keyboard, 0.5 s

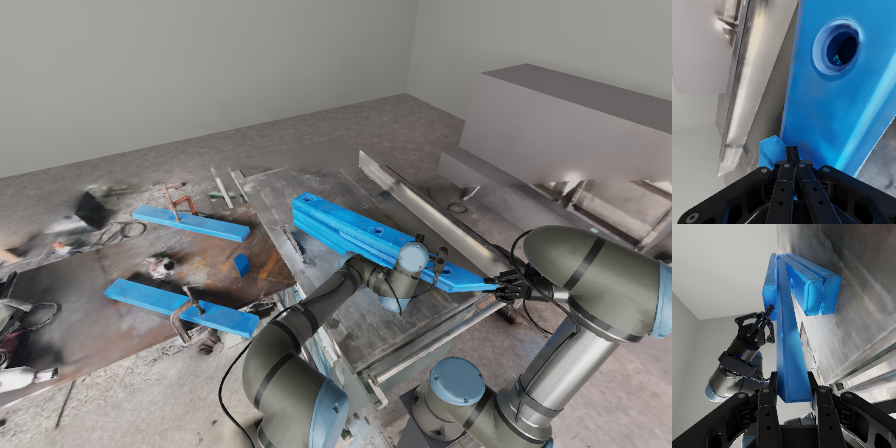R 484 804 617, -97 13 20, 10 98 -15, 35. L 286 797 758, 30 68 68, -27 74 -62, 0. Camera 993, 0 66 75, 100 0 0

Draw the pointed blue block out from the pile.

R> d10 f8 s9 i1 x31 L> d1 f6 s1 x1
